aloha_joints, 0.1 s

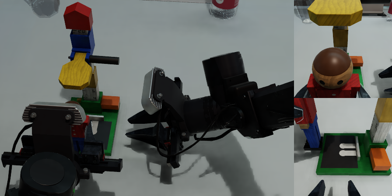R joints 25 124 68 11 -54 -41, 374 22 43, 2 91 -40, 100 -2 0, 26. L joints -51 98 23 56 -49 -14, 326 113 101, 97 0 -25, 0 -100 0, 47. Camera -31 -29 623, 63 5 -77, 7 -100 0
[-0.885, 1.707, 0.410, 0.978, -0.852, -0.238, 0.53, 0.440, 2.161, 1.195, 0.186, -0.951, -0.720, 0.30]

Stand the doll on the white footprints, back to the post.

[-0.867, 1.717, 0.435, 0.958, -0.821, -0.234, 0.03, 0.440, 2.161, 1.195, 0.186, -0.951, -0.720, 0.31]
